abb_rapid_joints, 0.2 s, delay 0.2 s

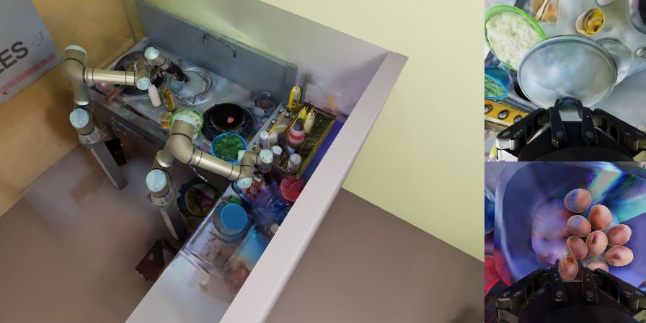R joints 32 -64 93 -119 -90 -63, 444 -831 99, 0 0 -100, -10 99 0, 41. L joints 46 -76 89 -138 -84 -8, 629 -13 335, 48 -31 -82, 55 84 0, 41. Camera -435 -1386 1998, 41 34 -85, 64 -77 0
T_ROB_R: MoveAbsJ [31.8,-64.4,93.1,-119.4,-90.0,-63.5], vmax, fine, tool0;
T_ROB_R: g_MoveTo 41.4;
T_ROB_L: MoveAbsJ [46.1,-75.9,88.7,-137.8,-84.5,-8.0], vmax, fine, tool0;
T_ROB_L: g_MoveTo 40.7;

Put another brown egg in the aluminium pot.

T_ROB_R: MoveAbsJ [31.8,-65.6,91.7,-116.7,-90.0,-63.5], vmax, fine, tool0;
T_ROB_R: g_MoveTo 40.3;
T_ROB_L: g_MoveTo 0.5;
